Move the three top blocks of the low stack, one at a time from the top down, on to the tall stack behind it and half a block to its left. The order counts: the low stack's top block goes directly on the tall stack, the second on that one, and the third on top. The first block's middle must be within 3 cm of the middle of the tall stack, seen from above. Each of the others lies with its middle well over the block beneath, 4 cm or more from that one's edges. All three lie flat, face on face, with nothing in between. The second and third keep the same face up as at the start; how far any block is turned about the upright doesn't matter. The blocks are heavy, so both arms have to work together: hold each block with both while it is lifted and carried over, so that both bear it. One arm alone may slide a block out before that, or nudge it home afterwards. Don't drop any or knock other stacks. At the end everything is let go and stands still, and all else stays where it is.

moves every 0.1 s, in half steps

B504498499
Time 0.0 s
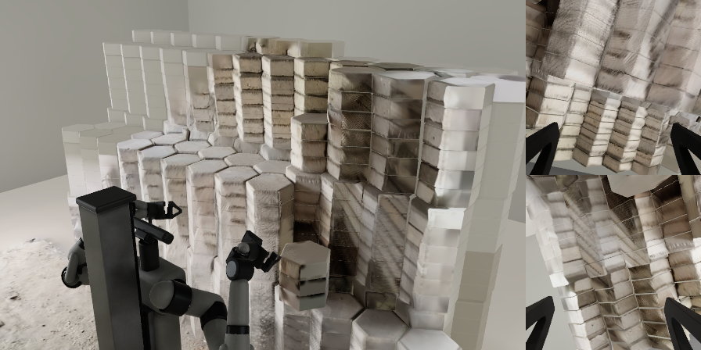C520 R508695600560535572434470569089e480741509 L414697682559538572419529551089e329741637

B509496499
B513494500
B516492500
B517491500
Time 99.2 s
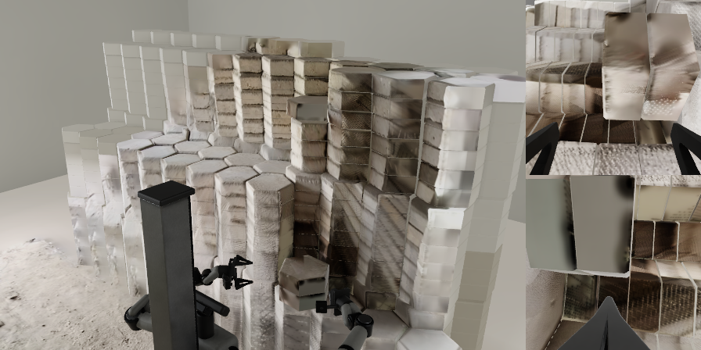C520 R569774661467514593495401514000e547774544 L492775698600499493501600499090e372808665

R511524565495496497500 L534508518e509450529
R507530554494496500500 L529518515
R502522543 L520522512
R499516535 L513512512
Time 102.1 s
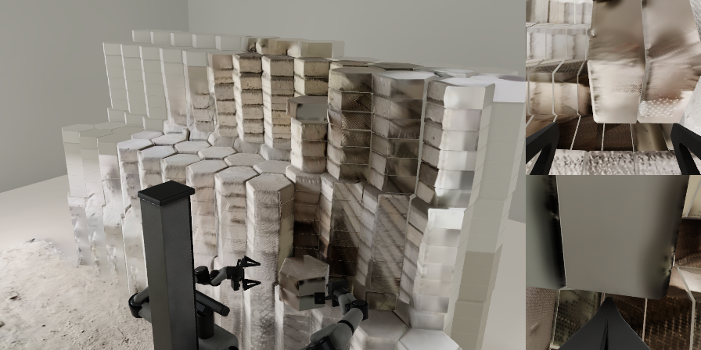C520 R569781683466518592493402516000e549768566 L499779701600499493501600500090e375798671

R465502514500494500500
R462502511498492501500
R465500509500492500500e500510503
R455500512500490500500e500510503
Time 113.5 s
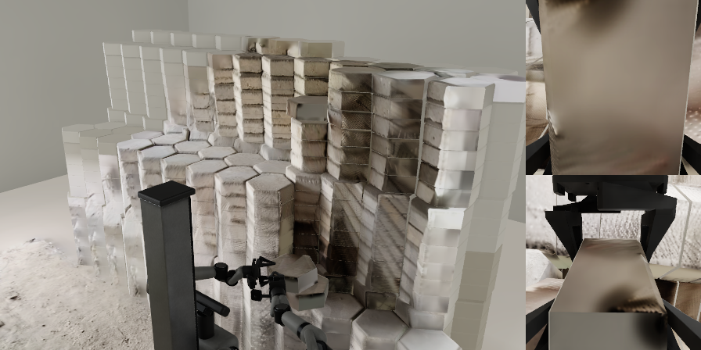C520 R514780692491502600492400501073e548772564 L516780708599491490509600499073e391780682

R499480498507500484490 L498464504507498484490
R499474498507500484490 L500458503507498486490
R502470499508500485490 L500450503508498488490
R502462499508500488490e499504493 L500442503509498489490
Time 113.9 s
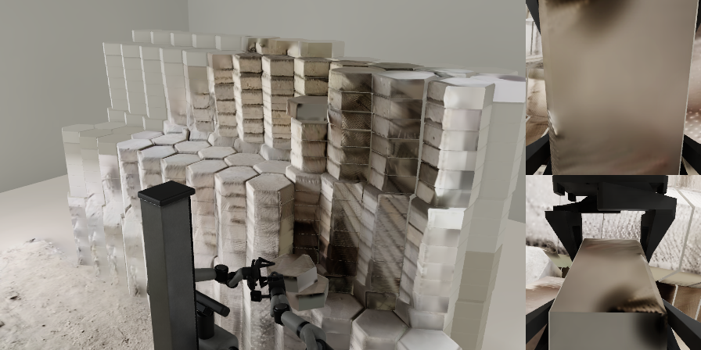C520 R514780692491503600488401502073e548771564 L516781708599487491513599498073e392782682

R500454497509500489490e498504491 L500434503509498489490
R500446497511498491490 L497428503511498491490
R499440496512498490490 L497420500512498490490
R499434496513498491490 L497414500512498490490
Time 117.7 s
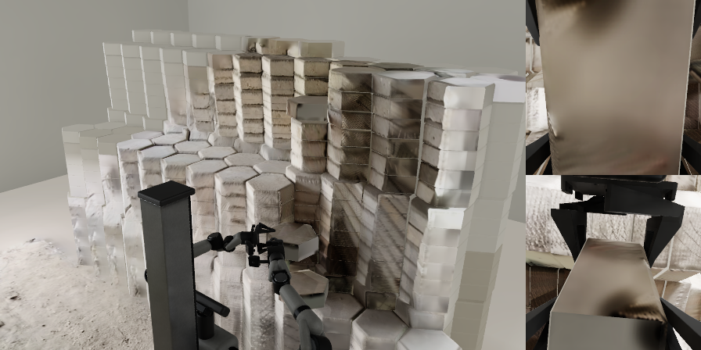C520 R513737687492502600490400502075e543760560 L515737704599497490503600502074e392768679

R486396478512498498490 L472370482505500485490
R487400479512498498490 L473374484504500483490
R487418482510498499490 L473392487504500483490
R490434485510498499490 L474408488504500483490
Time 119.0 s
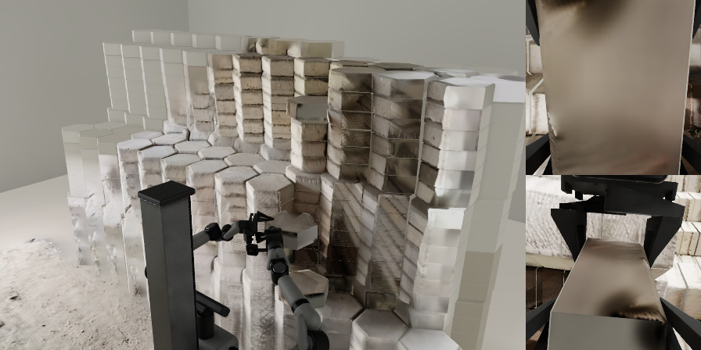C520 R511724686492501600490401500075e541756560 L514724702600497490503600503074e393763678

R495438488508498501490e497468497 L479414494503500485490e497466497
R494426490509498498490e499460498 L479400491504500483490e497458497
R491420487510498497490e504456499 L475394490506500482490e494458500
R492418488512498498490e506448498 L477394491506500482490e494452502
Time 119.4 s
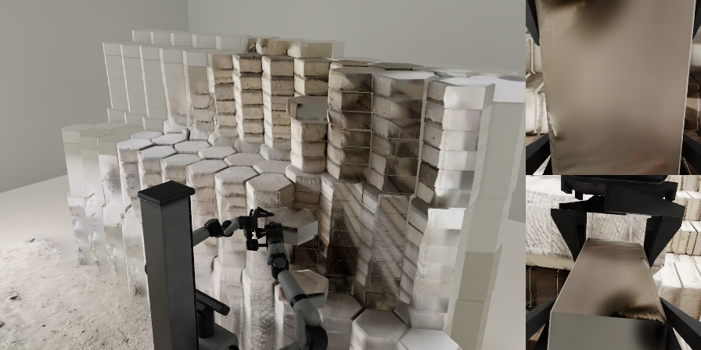C520 R511719686493502600490400501075e540752560 L514719702600497491503600502074e394758677

R492422488510498499490e509446498 L478394493504500483490e493450504
R495436488510498499490e510458499 L478410493504500483490e493462504
R495436488510498499490e509460498 L478410493505500485490e493462504
R494434490510498499490e509458498 L478408493505500485490e493460504
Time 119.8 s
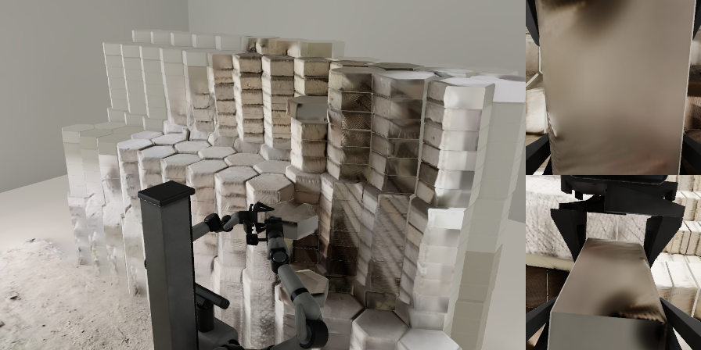C520 R511713686493501600490401501075e540745560 L514712702600497491503600503074e394752677

R495428488508498501490e506450498 L478404493503502485490e494452502
R495424488508498501490e507448499 L479400494503500485490e493450504
R495422488510498499490e509446498 L479396494503500485490e493446504
R495422488510498499490e507446499 L478398493504500483490e493448504
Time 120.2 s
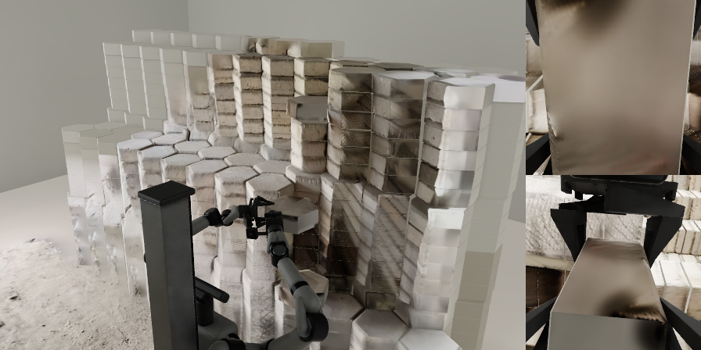C520 R511707686493501600490400501075e540740560 L514707702600497491503600503074e394746677

R495422488509498498490e509448498 L478398493504500483490e493450504
R495434488509498498490e509458498 L478410493504500483490e493462504
R495436488509498498490e507458499 L478412493503500485490e493462504
R494436490507498499490e507458499 L478410493503502485490e493460504
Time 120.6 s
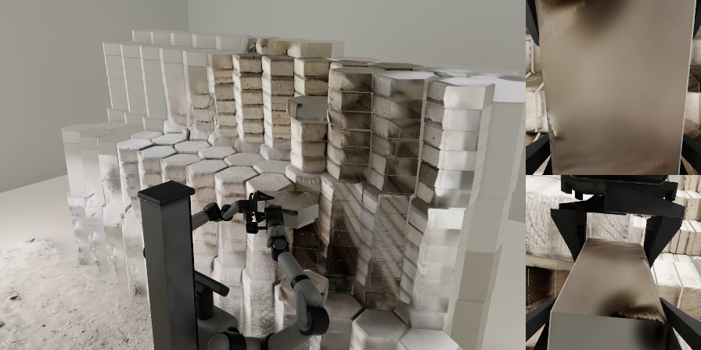C520 R511700686493501600490401500075e540733560 L514700702600497491503600503074e394740677

R495428488508498501490e506452498 L481404493503502485490e494452502
R495424488508498501490e506448498 L479400494503500485490e494452502
R495422488510498499490e507444499 L479396494504500483490e493448504
R494422490510498499490e506446498 L478396493504500483490e493448501
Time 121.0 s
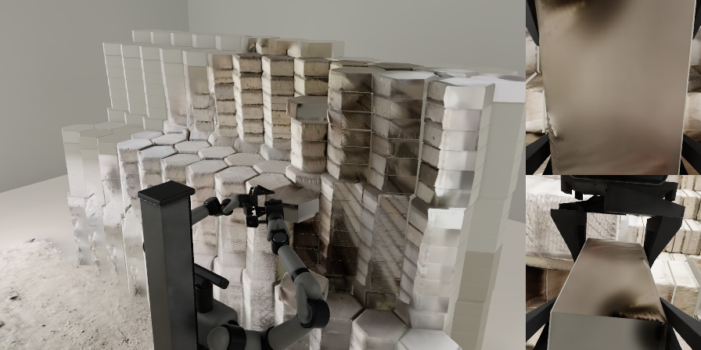C520 R511694686493501600490400501075e540726560 L514694702600497491503600503074e394733677

R494422490509498498490e504448499 L478396493504500483490e493450501
R494424490509498498490e506450498 L478398493504500483490e493452501
R495422488508498501490e506448498 L478398493503500485490e494450502
R495422488510498499490e507446499 L478398493503500485490e493450504
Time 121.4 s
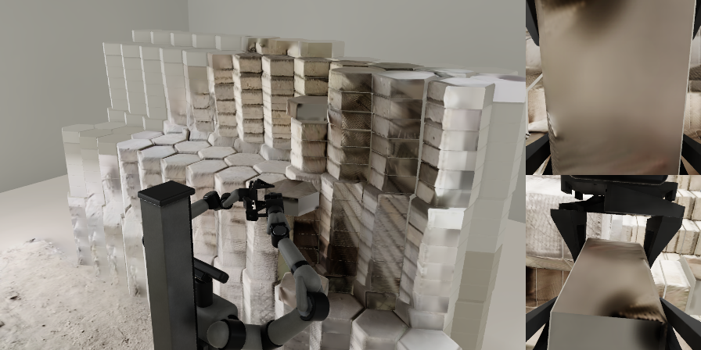C520 R511687686493501600490400501075e540720560 L514687702600497491503600503074e394726677

R495434488510498499490e509458498 L478410493503500485490e493462504
R495436488509498498490e509460498 L478410493504502483490e493462504
R495434488509498498490e507458499 L478410493504502483490e493460504
R495428488507498499490e506452498 L478402493503500485490e493452501
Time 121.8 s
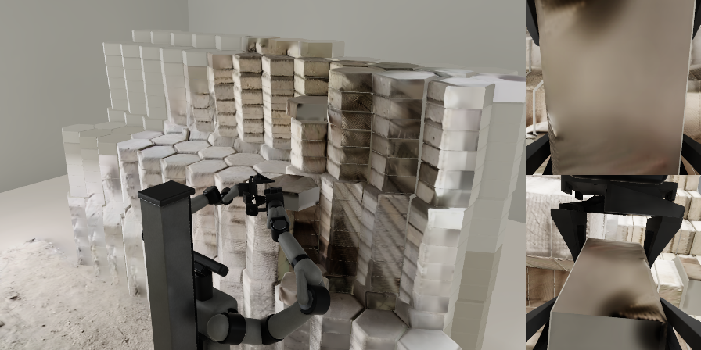C520 R511682686493501600490401501075e540714560 L514682702600497490503600503074e394721677

R495424488510498499490e506448498 L478398493503500485490e493450501
R495420488510498499490e507446499 L478396493503500485490e493448504
R492420488510498499490e506446498 L478396493504500483490e494450502
R495422488510498499490e507448499 L478398493504500483490e493450504
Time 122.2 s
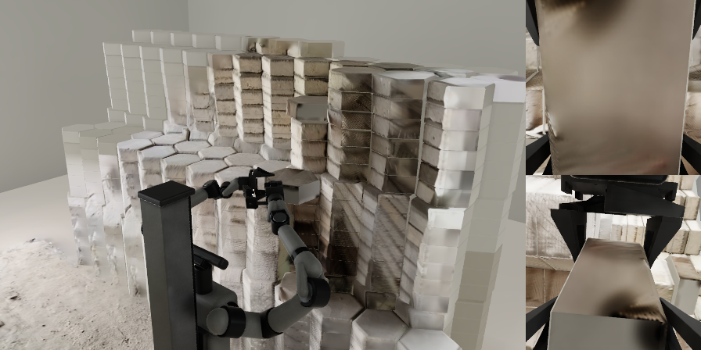C520 R511675686493501600490400501075e540707560 L514675702600497491503600503074e394714677

R495422488508498501490e509446498 L478396493503500485490e493448504
R495422488510498499490e507446499 L478396493504500483490e493448504
R494422490510498499490e507446499 L478398493504500483490e493450504
R497434490510498499490e510458499 L478410493503500485490e493462504
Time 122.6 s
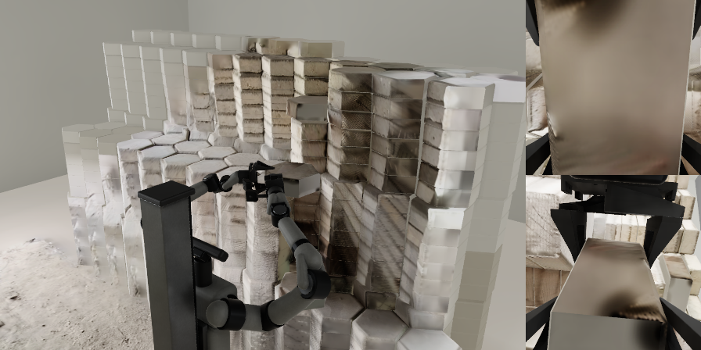C520 R511668686493501600490400501075e540701560 L514668702600497491503600503074e394708677

R495436488509498498490e509460498 L478412493503500485490e493462504
R494434490507498499490e507458499 L478410493503502485490e493460504
R497430490507498499490e506450498 L479404494503502485490e494454502
R495426488510498499490e506448498 L479400494504500483490e494452502
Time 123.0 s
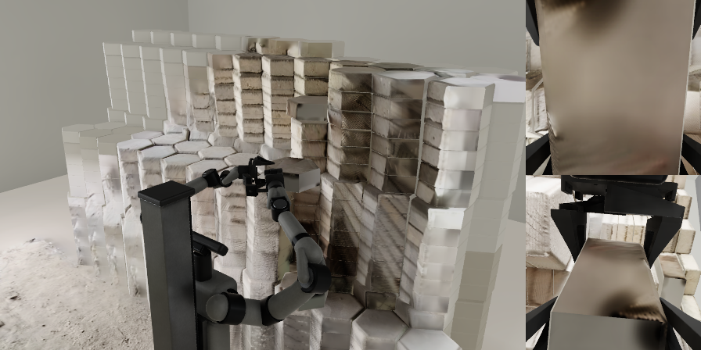C520 R511663686493502600490400501075e540696560 L514663702600497490503600503074e394702677

R495422488510498499490e507446499 L479396494504500483490e493448504
R495420488510498499490e507448499 L478396493504500483490e493448501
R495422488510498499490e507448499 L478398493504500483490e493450504
R495420488510498499490e507444499 L478396493503500485490e493448504
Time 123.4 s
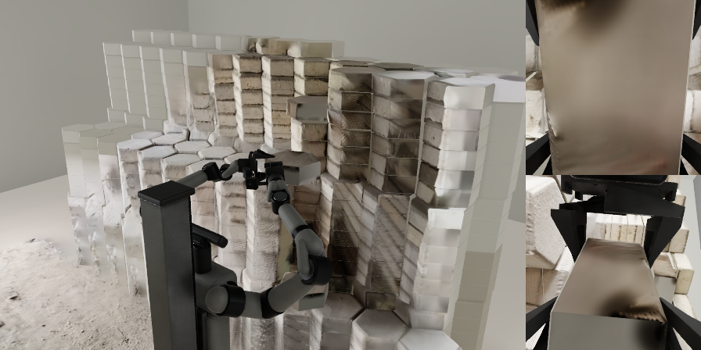C520 R511655686493501600490400501075e540688560 L514655702600497491503600503074e394694677

R494420490509498498490e507446499 L478396493503500485490e493448504
R494422490507498499490e506448498 L478398493503500485490e493450501
R495424488508498501490e506448498 L478400493503500485490e494452502
R497424490508498501490e506446498 L479400494503500485490e494450502
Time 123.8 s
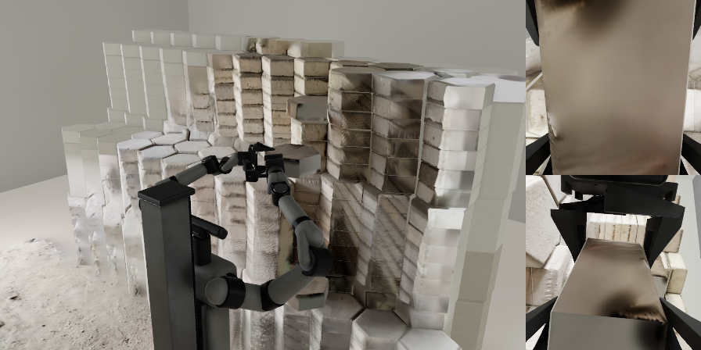C520 R511648686493501600490400501075e540681560 L514648702600497491503600503074e394688677

R495424488510498499490e506448498 L478398493504502483490e494448502
R495424488510498499490e507448499 L478400493504500483490e494450502
R495422488510498499490e507446499 L479398494504500483490e493448504
R495422488510498499490e507446499 L478396493504500483490e494448502
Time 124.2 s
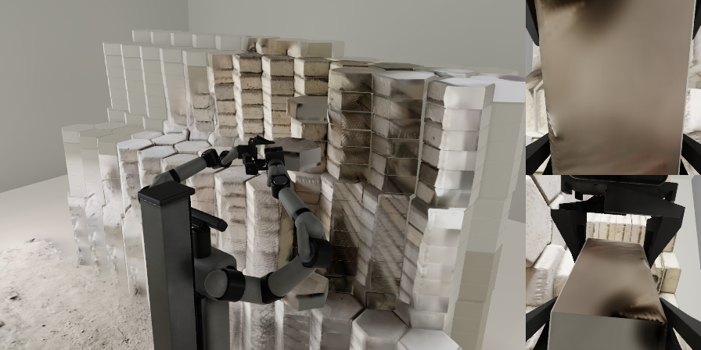C520 R511641686493501600490401501075e540674560 L514641702600497491503600503074e394680677

R495422488510498499490e507448499 L478398493504500483490e493450504
R497420490508498501490e509446498 L479396491503500485490e493448504
R495422488508498501490e507446499 L478396493503500485490e494448502
R495424488510498499490e509448498 L478398493504502483490e493450504
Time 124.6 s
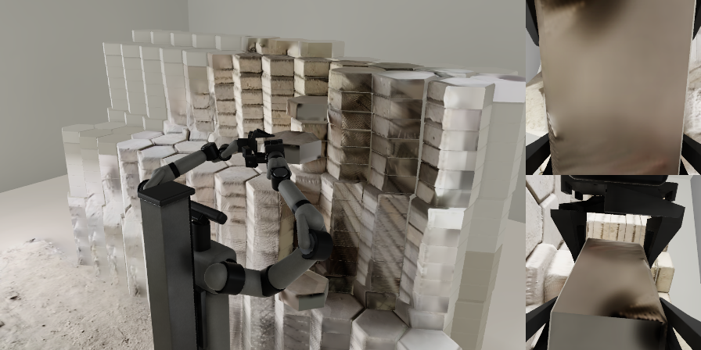C520 R511634686493501600490400501075e540667560 L514634702600497491503600503074e394674677

R497436490510498499490e510460499 L479412491504502483490e494462505
R495436488510498499490e507460499 L479412494503500485490e493462504
R495432488510498499490e507458499 L478408493503500485490e493460504
R494426490509498498490e506450498 L478400493504500483490e493452501
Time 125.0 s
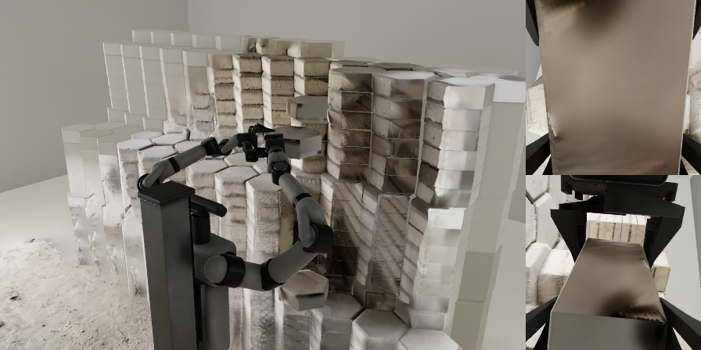C520 R511629686493501600490400501075e540662560 L514629702600497491503600503074e394668677

R494422490509498498490e506448498 L477396491504500483490e493450501
R495432488510498499490e507458499 L478406493504500483490e493460504
R495448488510498499490e509472498 L479422491504502483490e493476504
R497460490508498501490e509480498 L479436494503502485490e493484504
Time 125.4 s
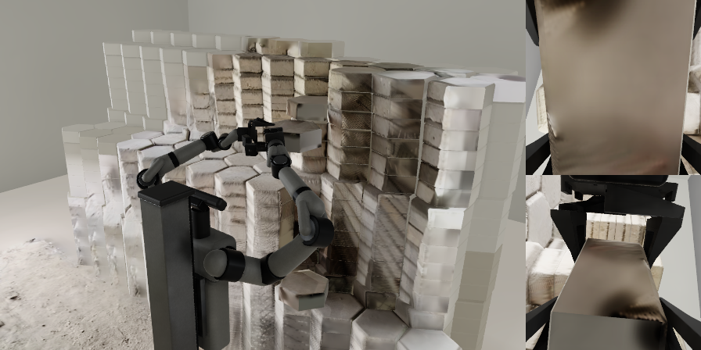C520 R511624686493501600490401500075e540657560 L514624702600497491504600504074e394664677

R497466490508498501490e507488499 L479442494503500485490e494490502
R497468490508498501490e507490499 L479444494503500485490e494492502
R497470490508498501490e506490498 L479444494503502485490e494492502
R497468490508498501490 L478444493503502485490
R497468490508498501490 L479446494503500485490
R497468490508498501490 L479446494503500485490
R497468490508498501490 L479446494503500485490
R497468490508498501490 L480448496501500486490
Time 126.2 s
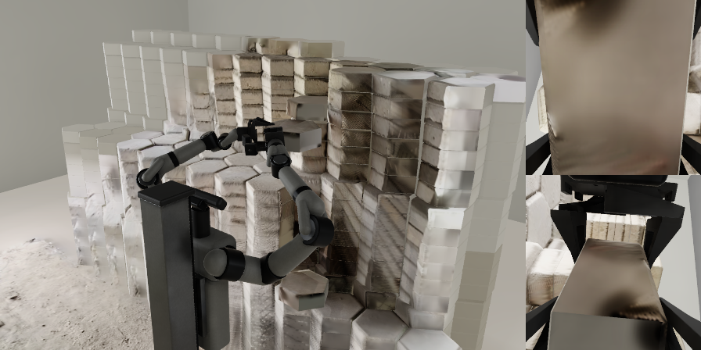C520 R511624686493501600490401500075e540657560 L514623702600496491504600504074e394664677

R497470490508498501490 L483450496502500487490
R498472491507498499490 L483450496502500487490
R498472491506498500490 L483452496501500486490
R499474493 L483452496500500487490
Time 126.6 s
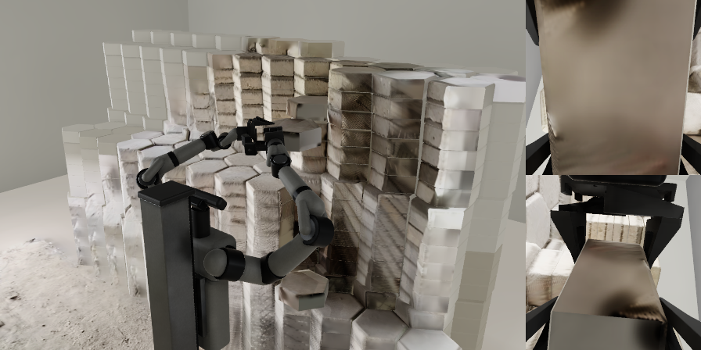C520 R510623685492500600489401499075e540657560 L513622701599496491505600505074e394663677

R499476493 L483456496501500489490
R500478494 L485456497501500489490
R500464494e499480498 L485442497501500489490e497480497
R500450494e499466498 L485428497501500489490e497466497
R499438493506500500490e502458499 L485418497501500489490e497456500
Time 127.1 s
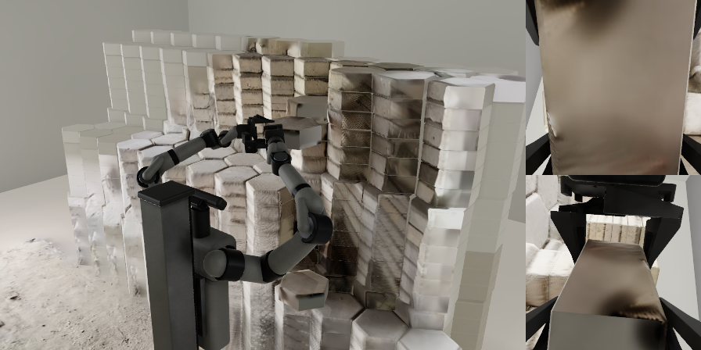C520 R510620685492500600489401499075e539654559 L513620701599496491505600505074e394661677

R499436493506500500490e507454499 L483416496501500489490e494454502
R502438496e508448501 L483418499499500490490e493452504
R502440496e507448499 L486420499499500490490e493452504
R505442496e508450501 L486422499499500490490e494452505
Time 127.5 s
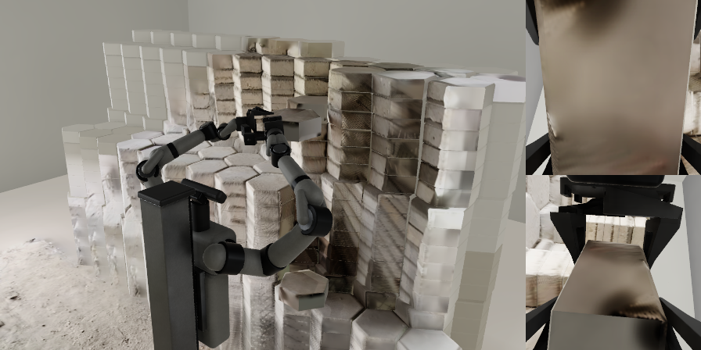C520 R510612685492499600489401498075e538648559 L513612701599495490506600505074e394654676

R505442496e511448501 L487422500499500490490e494450505
R505442496e508448501 L486422499499500490490e494450505
R505442496e507450499 L486424499499500490490e494452502
R505444496e507452499 L487426500499500490490e493454504
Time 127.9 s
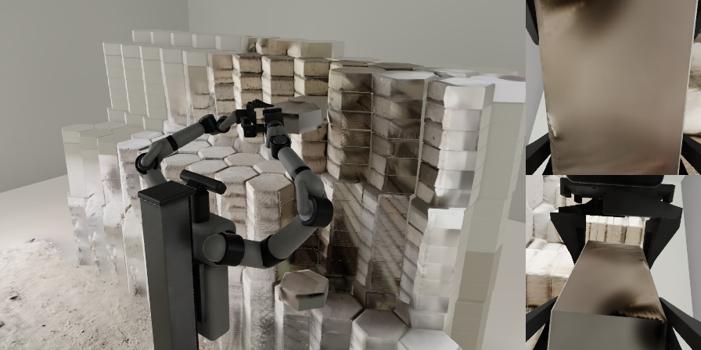C520 R510606685492499600489401498075e539641559 L513605701599495490506600505074e394648676

R506444498e508450501 L487424500498500491490e494452505
R506444498e507450499 L487424500498500491490e493452504
R506444498e508450501 L487424500499500490490e493452504
R506442498e508448501 L487422500499500490490e494450505
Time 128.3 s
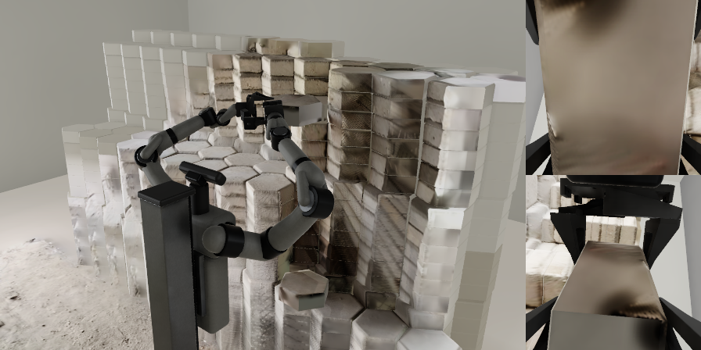C520 R510599685491499600489401498075e539634559 L513598701599495490506600505074e394641676

R506444498e508450501 L487424500499500490490e493452504
R506444498e508450501 L487424500498500491490e494452505
R506442498e511448501 L487422500499500490490e494450505
R506442498e508448501 L487424500499500490490e493452504
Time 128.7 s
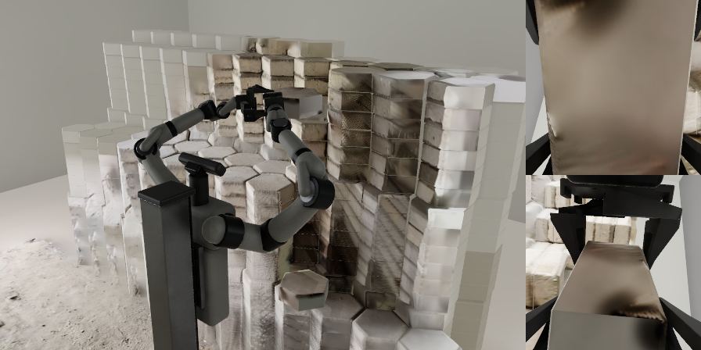C520 R510591685491499600489401498075e539626559 L513590701599495490506600505074e394633676

R506444498e507450499 L486424499499500490490e493452504
R506444498e507452499 L487426500498500491490e493454504
R506444498e508450501 L487424500498500491490e493452504
R506444498e511450501 L487424500498498491490e492452506
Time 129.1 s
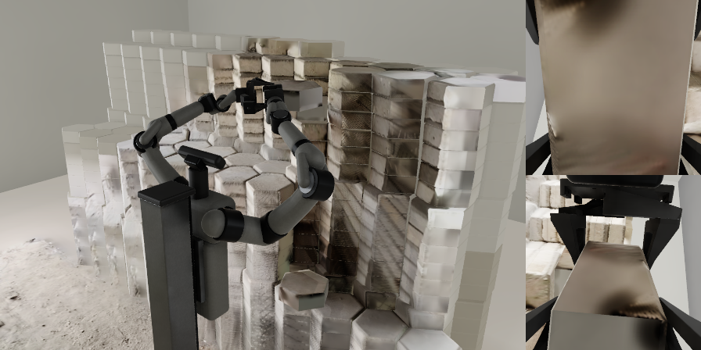C520 R510585685492499600489401498075e538621559 L513585701599495490506600505074e394627676

R506456498e511460501 L487436500499500490490e492464506
R506456498e510460499 L487438500499500490490e491464505
R506456498e510460499 L487436500498500491490e491462505
R506448498e508454501 L486428499499500490490e493456504
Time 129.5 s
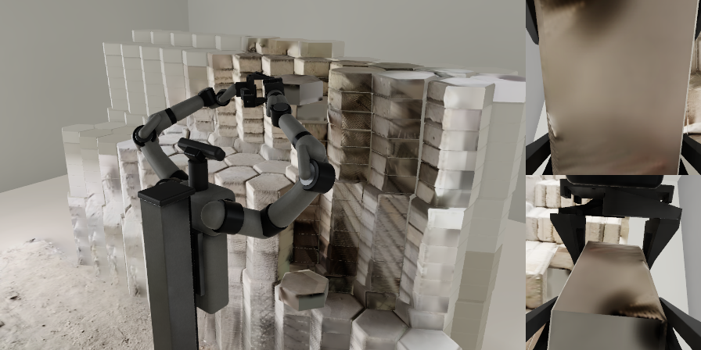C520 R510579685492499600489401498075e539614559 L513578701599495490506600505074e394620676

R505444496e510450499 L486426499499500490490e491454505
R506442498e510448499 L486422499499500490490e492452506
R506442498e508448501 L486424499499500490490e493452504
R506444498e510450499 L487424500499500490490e492452506
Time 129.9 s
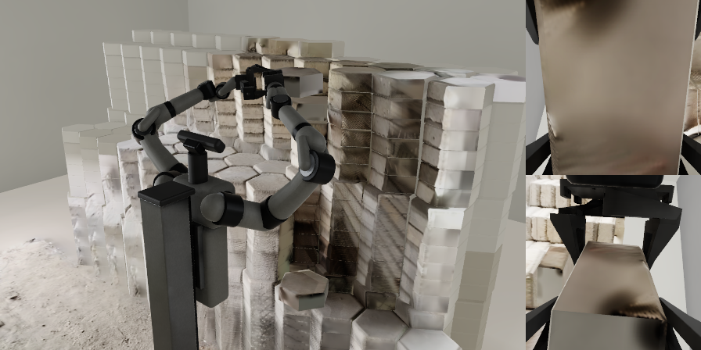C520 R510572685491499600489401498075e538608559 L513571701599494490506600505074e394614676

R507442496e511448501 L487422500498500491490e492450506
R507446496e510452499 L487428500499500490490e492456506
R506462498e507468499 L486444499501500492490e493470504
R506476498e507482499 L486458499498500491490e493484504
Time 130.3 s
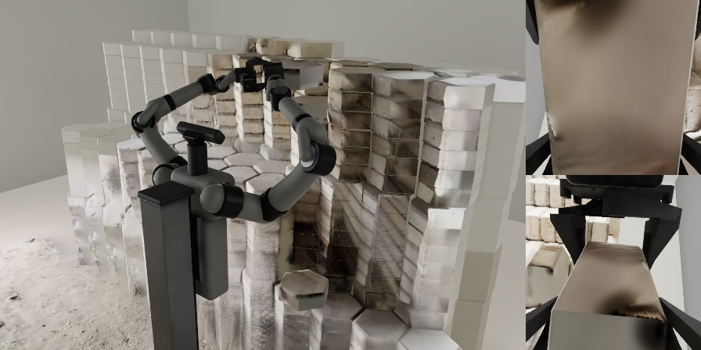C520 R510566685492499600489401498075e539602559 L513566701599494490507600505074e394608676

R507484499e508488501 L489466502499500493490e493490504
R507486499e510490499 L487468500499500493490e494492505
R507486499e510490499 L489468502498500491490e493492504
R507486499e510490499 L489468502498500491490
R507486499e510490499 L489468502499500493490
R507486499e510490499 L489468502499500493490
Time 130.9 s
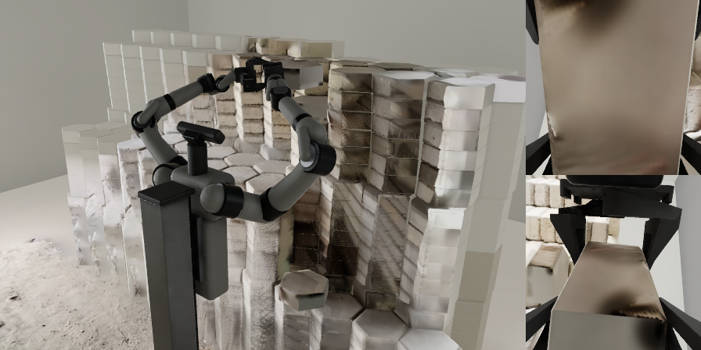C520 R509566685491499600489401498075e539602559 L513565701599494490507600505074e394608676

R507486499e510490499 L489468502499498493490
R507488499e510490499 L489470502498498491490
R507488499e510490499 L489470499499500493490
R507490499e510490499 L490472501499500493490
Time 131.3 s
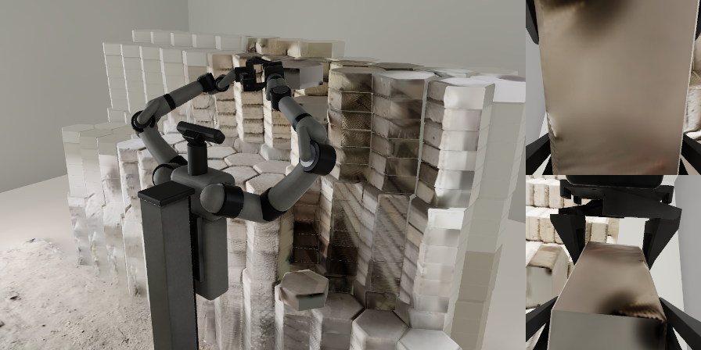C520 R509566685491498600489401497075e538601560 L513565701599494490507600506074e394608676

R507490499e510490499 L490472501499500493490
R494502518501498502490 L476486521498496494490
R482516537500494503490 L462500538496494495490
R475530548498494504490 L454514550496492495490
R478538551495494504490 L457524551495492497490
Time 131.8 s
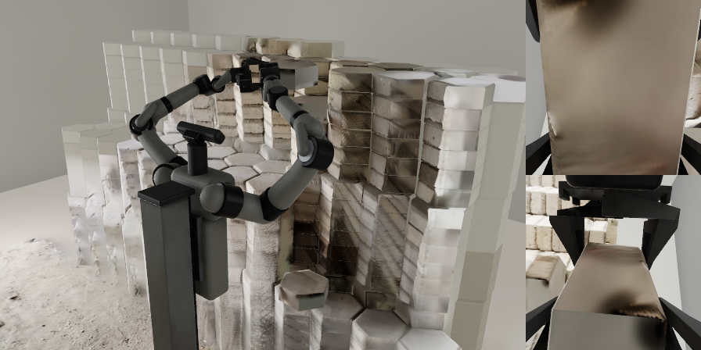C520 R505568690487497599489401496075e537599564 L508567707600493494508600506074e392612677

R482542550494494502490 L459528551494492500490
R482538550495494504490 L461524550496492498490
R481536548497494503490 L458522547497492497490
R481534548497494503490 L457520548497492497490
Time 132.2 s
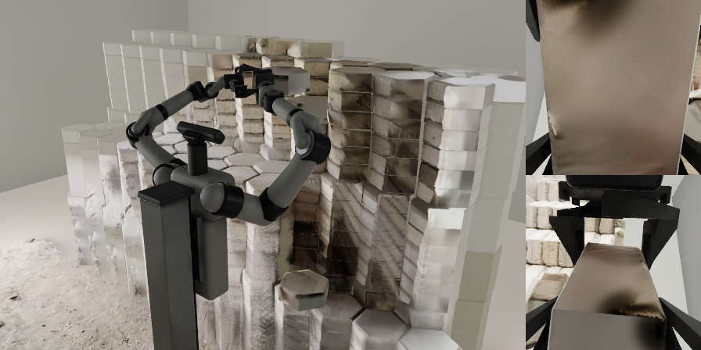C520 R499575700482499598491400497075e536597572 L501574716600494500506600504074e388619677

R482534547495494504490 L458520547496492498490
R484532546495494504490 L461516544496492498490
R494520529 L474504528
R497516524498498501490 L477500522500496497490
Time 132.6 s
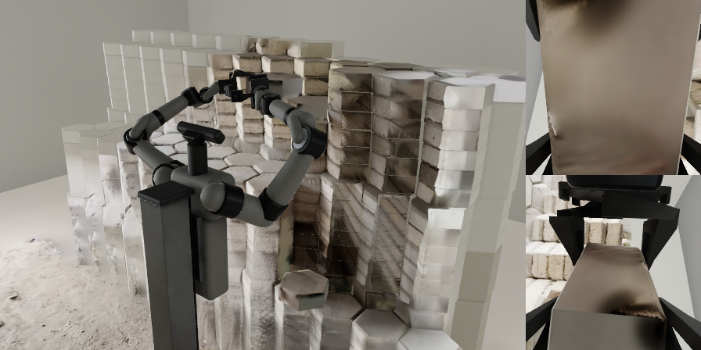C520 R494580707478501597492400499075e535596580 L495580724600495504505600502074e385624677

R497514521 L476496521
R495514522498498501490 L474498522500496497490
R502514517 L482498516
R507512515 L486496512
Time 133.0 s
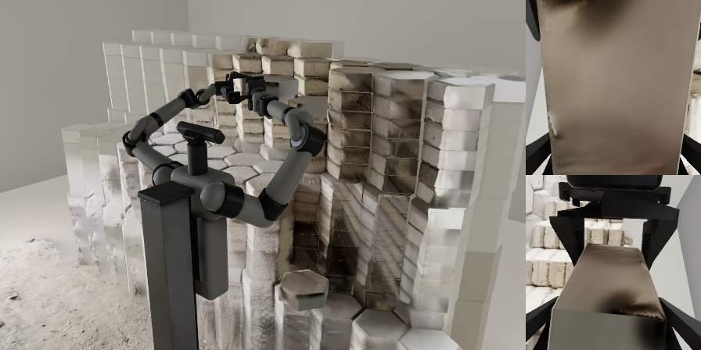C520 R490582711475501597492400499075e533596584 L491582728600495506505600502074e384626677

R507510515498500501490 L486494512500496497490
R506508513 L486492512
R508508512 L488492510
R511506509500502503490 L491490508
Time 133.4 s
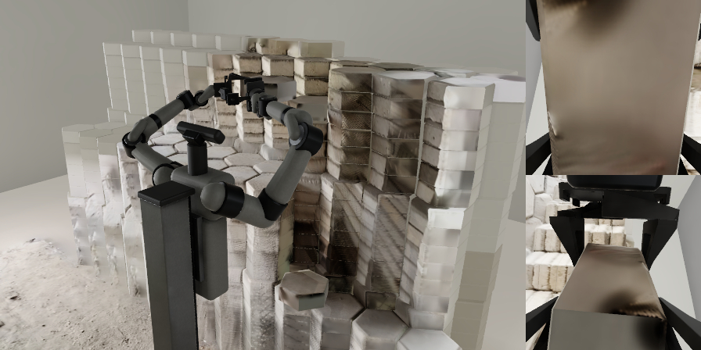C520 R489584713473501596492400499075e533596586 L489584730600495507505600502074e384627677

R511506509 L491488508500498497490
R509506511497500503490 L491490508
R511504507 L491488505
R513502502 L494484500
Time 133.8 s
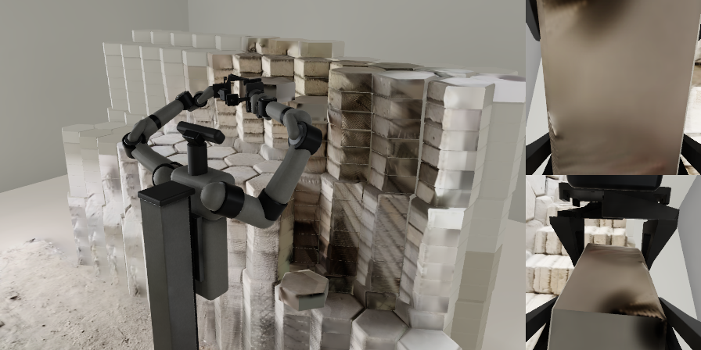C520 R488585715472501596492400499075e532596588 L489585732600495508504600501074e384627677

R514500498 L495482497
R514498498 L495482497
R514498498 L496482495
R516498500 L497482497
R516498500 L497482497
R514498498 L495482497
R516498500 L496480495
R516498500 L497482497 B505501500
R514498498 L497482497 B510501500
R516498500 L496480495 B515501500
R516498500 L497482497 B518501500
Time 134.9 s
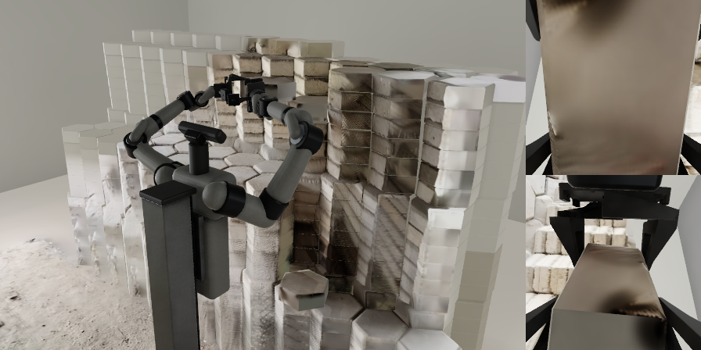C520 R489585716472502596492400499075e534596590 L490585733600495508504600501074e385628679

R514498498 L497482497 B519501500
R514498498 L497482497 B518501500
R516498500 L497482497 B518501500
R514498498 L496482495 B518501500
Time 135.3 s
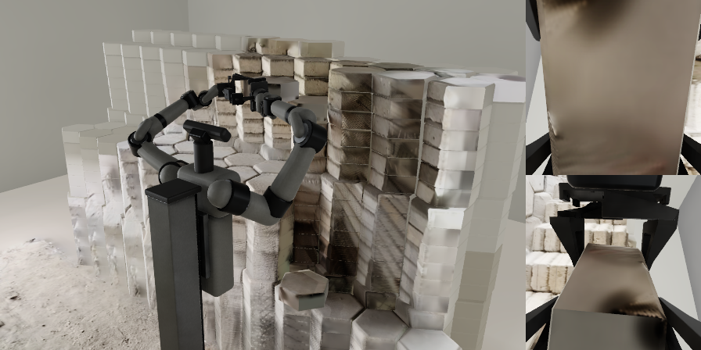C520 R492585720472502596492400499075e537596593 L493585737600495508504600501074e388628683

R514498498 L497482497 B518501500
R516498500 L497482497 B519501500
R516498500 L497482497 B519501500
R514498498 L496482495 B519501500
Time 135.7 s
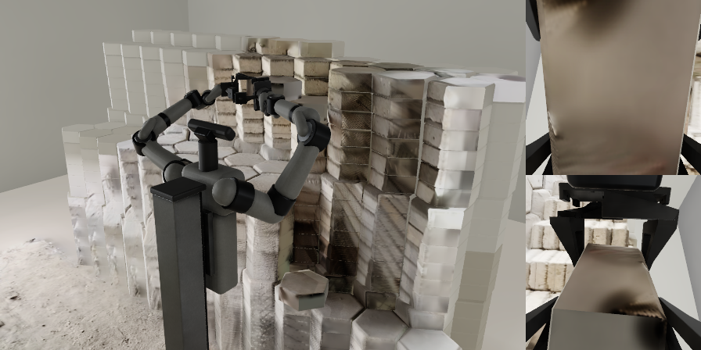C520 R495585723472502596492400499075e539596597 L496585740600495508504600501074e391628686

R516498500 L496480495 B519501500
R516498500 L497482497 B518501500
R514498498 L497482497 B518501500
R516498500 L496482495 B518501500
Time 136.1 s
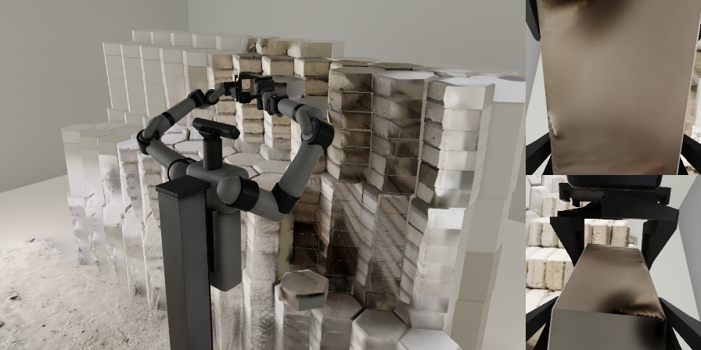C520 R499585727472502596492400499075e543596601 L499585744600495508504600501074e394628690

R516498500 L497482497 B518501500
R514498498 L497480497 B519501500
R514498498 L496480498 B519501500
R514498498 L496482495 B519501500
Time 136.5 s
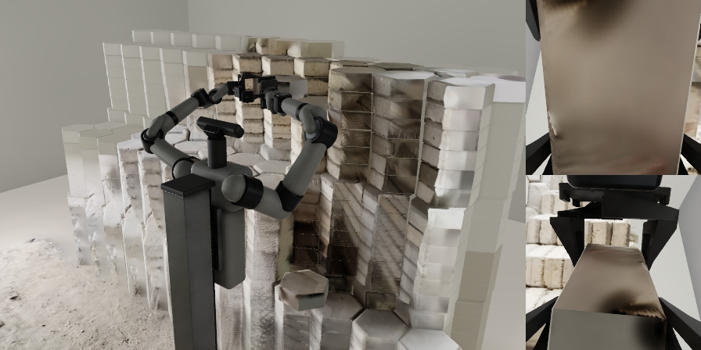C520 R502585731472502596492400499075e546596604 L502585748600495508504600501074e397628693

R516498500 L497480497 B519501500
R516498500 L497482497 B518501500
R516498500 L497482497 B518501500
R514498498 L497480497 B518501500
